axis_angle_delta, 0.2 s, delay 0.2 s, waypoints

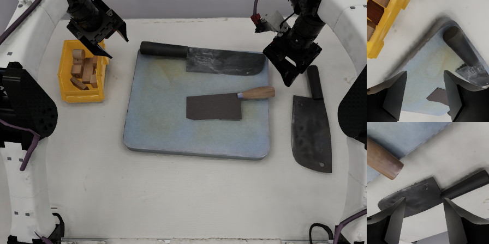R 443 -265 102, 4 9 -100, 72 -69 -3, 57. L 514 211 145, 33 -9 -94, 64 -71 30, 59. Camera 1 8 736, 43 3 -90, 1 -100 -3

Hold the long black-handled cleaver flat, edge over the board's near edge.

right position: -0.1 -3.5 0.5; rotation: -0.03 0.09 -1.00 15.2
left position: 2.1 -7.4 -0.8; rotation: -0.52 -0.08 0.85 15.5; gripper: 5.9
